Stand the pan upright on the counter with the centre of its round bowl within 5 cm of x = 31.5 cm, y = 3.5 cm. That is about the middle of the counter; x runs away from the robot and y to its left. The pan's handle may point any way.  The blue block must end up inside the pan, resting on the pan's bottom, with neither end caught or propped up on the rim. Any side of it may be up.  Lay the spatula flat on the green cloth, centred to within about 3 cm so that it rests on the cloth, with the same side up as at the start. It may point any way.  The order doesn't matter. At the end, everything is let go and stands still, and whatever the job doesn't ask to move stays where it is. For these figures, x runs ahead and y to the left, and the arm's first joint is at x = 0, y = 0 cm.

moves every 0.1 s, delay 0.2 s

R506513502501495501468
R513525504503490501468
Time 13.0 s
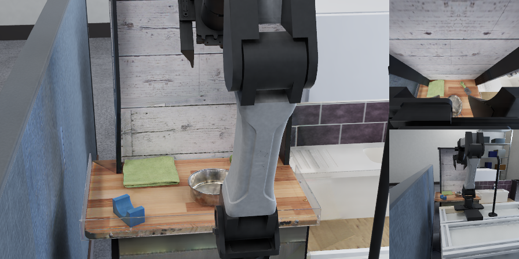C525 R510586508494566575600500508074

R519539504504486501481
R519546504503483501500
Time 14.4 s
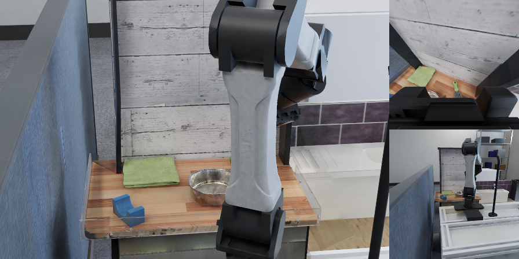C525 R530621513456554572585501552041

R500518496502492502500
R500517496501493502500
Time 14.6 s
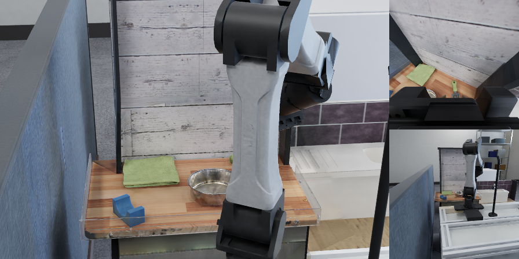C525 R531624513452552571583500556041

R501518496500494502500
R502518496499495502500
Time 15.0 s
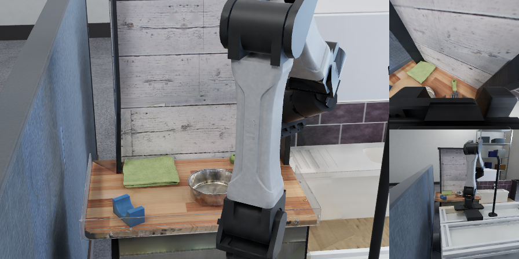C525 R532627513448551569580499560041

R502513498500495501500
R501509499500496501500
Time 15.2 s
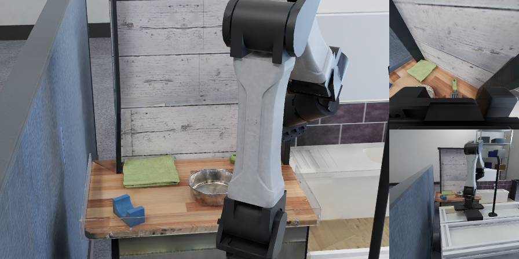C525 R532629513447550568579500562041

R501506499
R500505497
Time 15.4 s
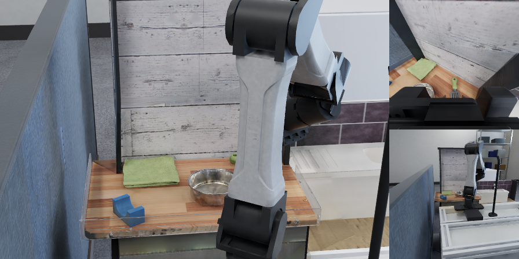C525 R533630513446550568577499563041

R499506496
R499507496497500502500
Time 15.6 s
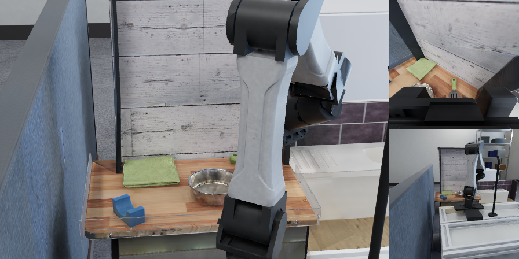C525 R533629514446549568577497564041

R499507496497500502500
R499507496497500502500
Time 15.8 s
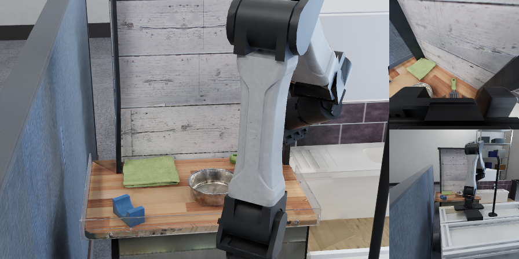C525 R533629514445549568577497564041

R499505496
R499503497
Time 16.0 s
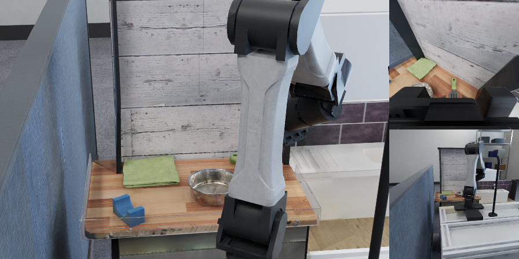C525 R533630513445550567577499564041

hold
hold
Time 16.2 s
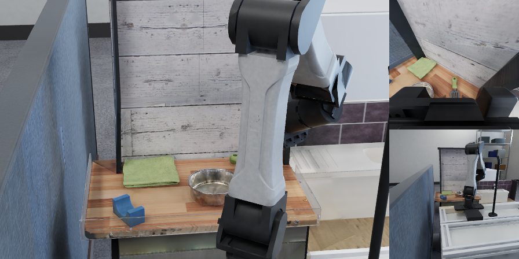C525 R533631513445550567577500564041

hold
R493506508
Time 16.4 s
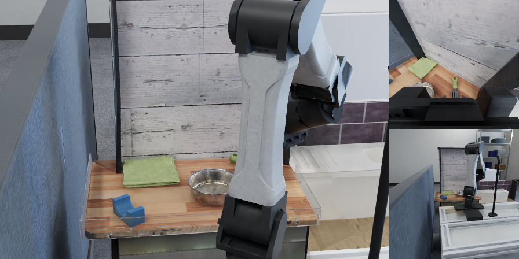C525 R533631513444550566577500564041

R487512517
R482517523
R482517525500502498500
R488513524501503497500
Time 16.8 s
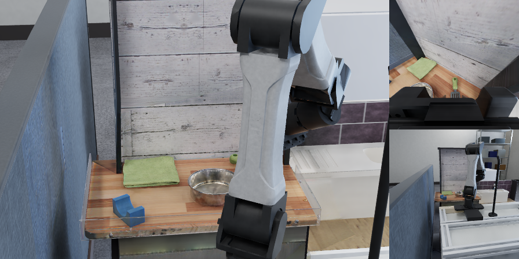C525 R530634515443550565576502565041

R495511521502505497500
R499511517502505497500
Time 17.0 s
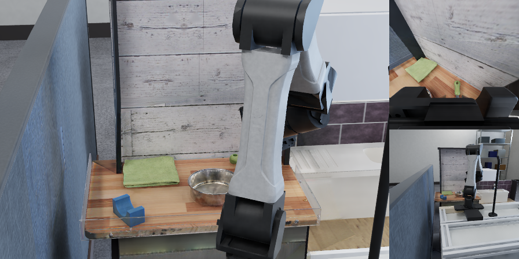C525 R526637518442551564575502566041

R500510514502504497500
R499509511502503498500
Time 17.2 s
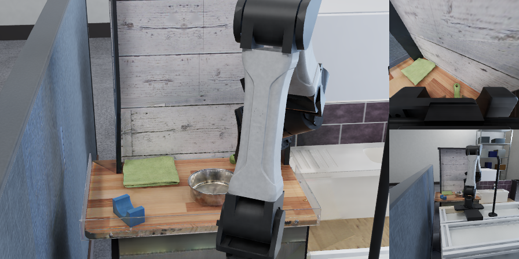C525 R526639521443551565576502565041

R498508508501503498500
R498508506501503498500
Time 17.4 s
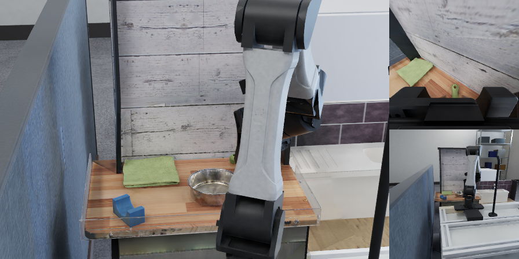C525 R526640522444551565576501565041

R498509505
R498512503
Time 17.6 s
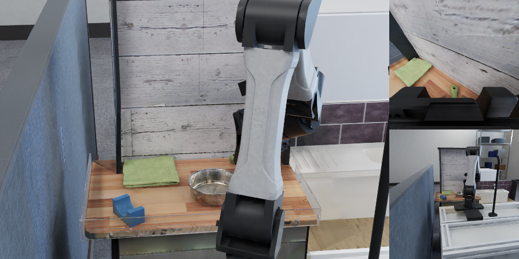C525 R526641523444551566577500564041

R498512501
R498509500
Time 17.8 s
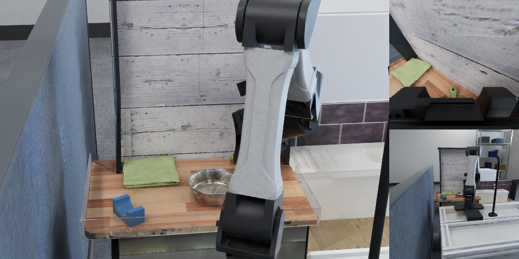C525 R526641524445550567577499564041

R498506500
R499504500
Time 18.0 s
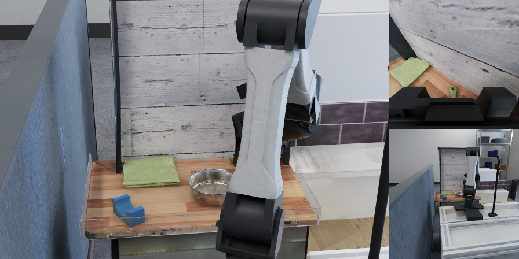C525 R526643524445551566577500564041

R498504500
R498505499
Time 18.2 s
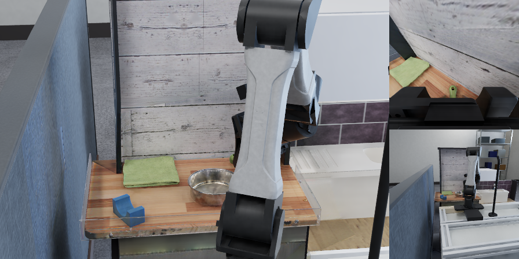C525 R526643524445550567577499564041

R498504499
R500503500
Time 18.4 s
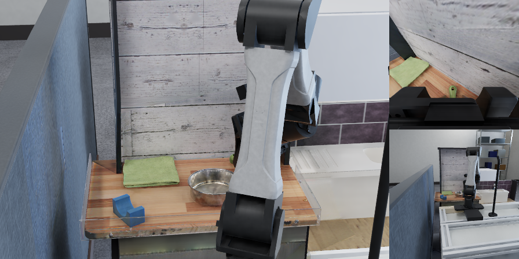C525 R525643524446551567577499563041

hold
hold
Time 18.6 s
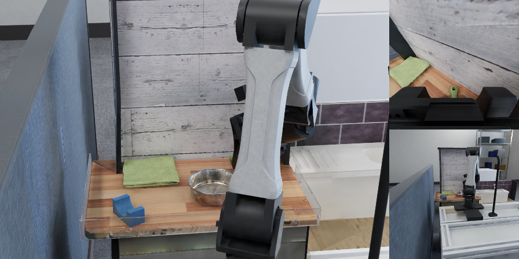C525 R525644524446551567578499563041

hold
hold
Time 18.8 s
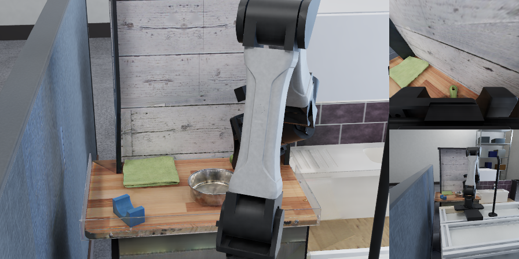C525 R525644524447551567578499563041

R500500499500499500460
R500500499500499500460
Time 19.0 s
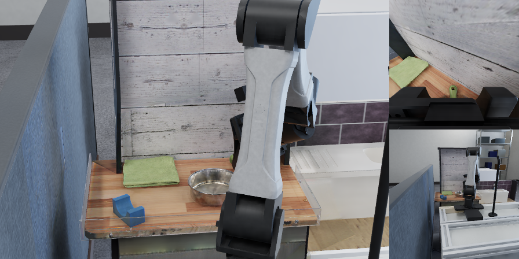C525 R525644524447551567578499563041

R500500499500499500472
R499500499500499500487
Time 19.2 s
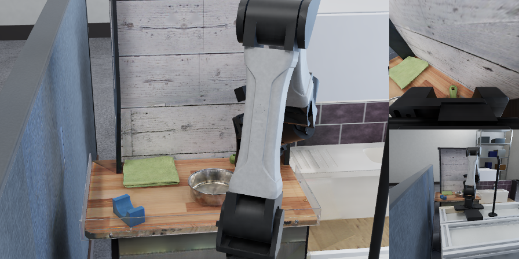C525 R525644524447551567578499563014

R499500499500499501487
R499500499500499501487
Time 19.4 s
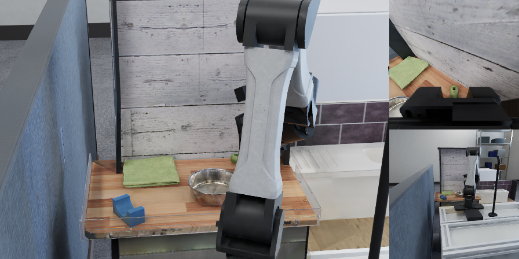C525 R525644524447551567578499563014

R498485495
R496471491
R483466488
R471462489
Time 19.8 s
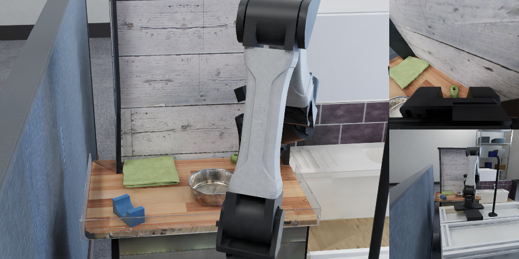C525 R525643523446552566578501563014

R467470490
R461485491
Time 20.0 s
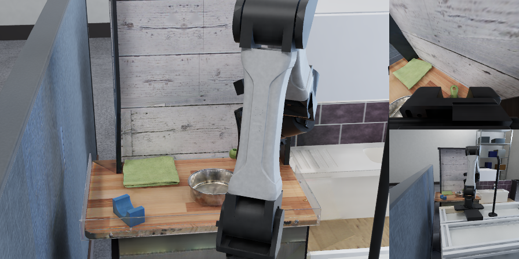C525 R522636522446550567577498564014

R462496493497504500490
R462499497498505500490
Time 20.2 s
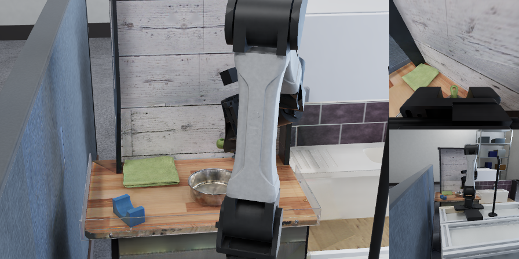C525 R514634521443550565575498566014

R473494502501505500490
R476489507504506500490
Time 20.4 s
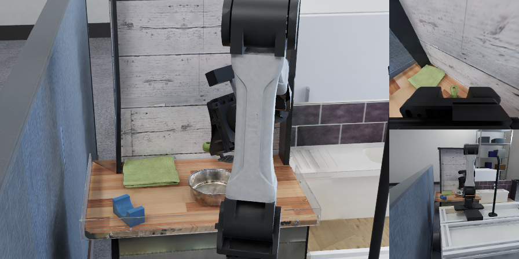C525 R507636518443554562574502567014

R473487509506506500490
R466488508506506500490
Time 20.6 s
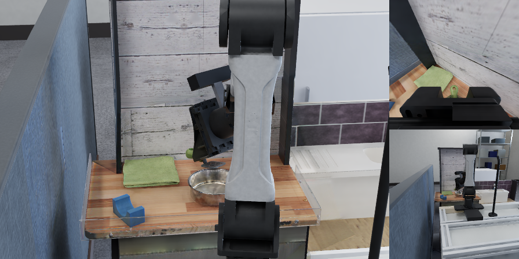C525 R501637518442554561574503567014

R471487507505505500490
R472487508505506501490
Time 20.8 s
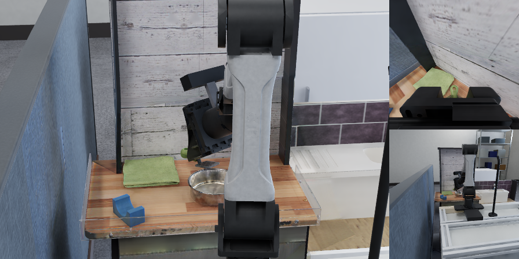C525 R496638518443555562574502567014

R472489508505506501490
R471490508505506501490
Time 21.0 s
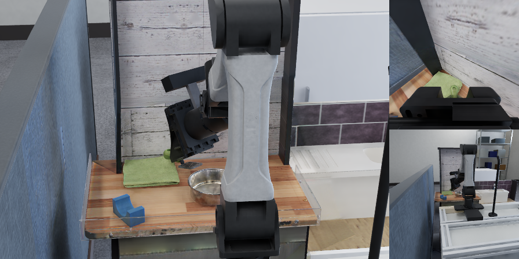C525 R490637518443555561574501568014

R477492506504505501490
R482498506502505501490
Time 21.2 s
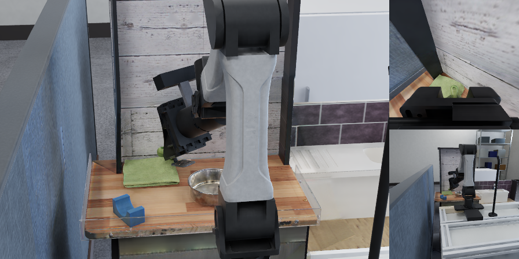C525 R485636519444554563575499567014

R487502507501506501490
R488504507501505501490
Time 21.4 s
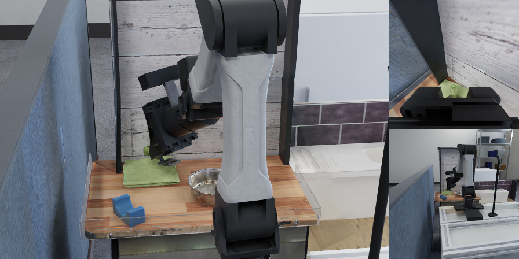C525 R480636518443553563574499567014

R487501507502504501490
R488496507504503502490
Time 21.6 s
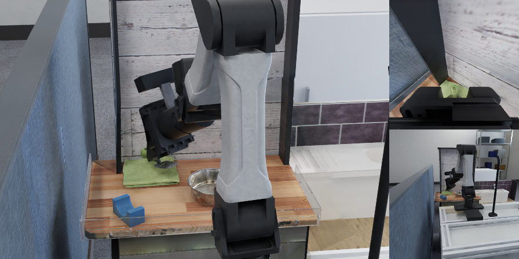C525 R479639519446555564576499565014

R493496509504504502490
R496497509504504502490
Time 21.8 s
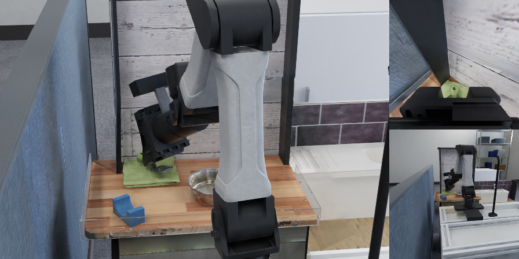C525 R477640518446555563575500566014

R498501508503503502490
R498503506503502501490
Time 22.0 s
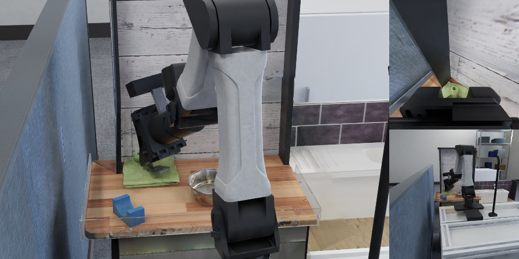C525 R477640519446554564576499565014

R498503504502502501490
R498500503502502501490
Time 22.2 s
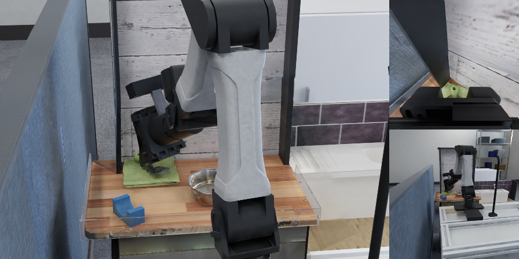C525 R476641520446554565576499564014

R498498503502502502490
R499498502
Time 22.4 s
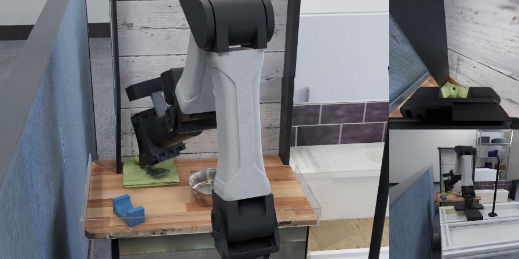C525 R476642520446554565577498564014

R499498502
R500498501
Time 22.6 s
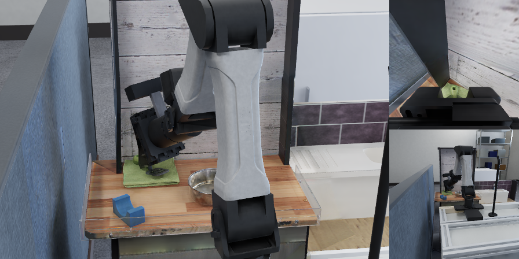C525 R476642520446553565577498564014

R500498501
hold
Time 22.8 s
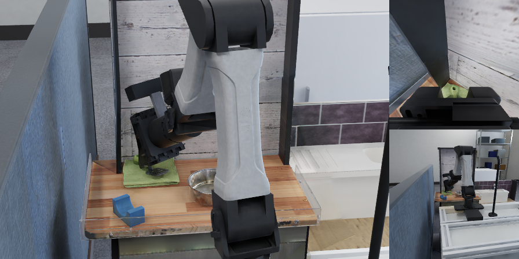C525 R476642520446553566577498564014

R500498502
R499498501
